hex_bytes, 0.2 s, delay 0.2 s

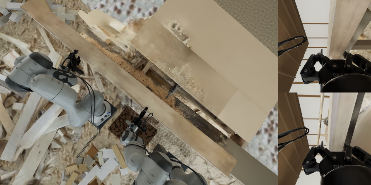R 62 1046 15, 58 3 82, -1 100 -3, 76. L -559 1046 518, 33 4 94, -1 100 -3, 76. Camera 1094, 0 99 14, 100 0 0

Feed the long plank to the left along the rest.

80E85D7F780780F7FC25380A8567F3800800800236
